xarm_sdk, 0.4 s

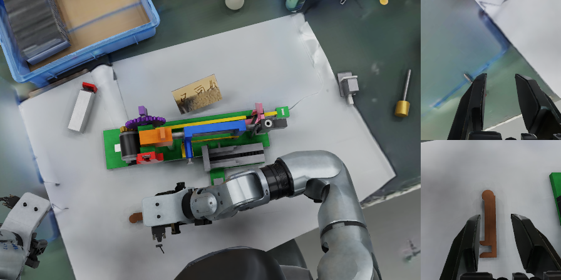R 183 112 52, 12 73 -67, 98 -18 -1, 31. L 193 340 67, 0 2 -100, -64 -77 -1, 30. Camera 155 4 824, 17 -5 -98, -30 -95 0
right.set_servo_cartesian([183.5, 111.5, 52.4, -179.2, -47.6, 79.2])
right.set_gripper_position(327)
left.set_servo_cartesian([193.5, 340.0, 66.6, -179.3, 0.8, -39.9])
left.set_gripper_position(308)

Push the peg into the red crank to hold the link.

right.set_servo_cartesian([178.2, 114.2, 49.0, -178.8, -47.9, 79.8])
right.set_gripper_position(333)
left.set_servo_cartesian([184.7, 362.1, 63.3, -179.4, 3.1, -30.7])
left.set_gripper_position(310)
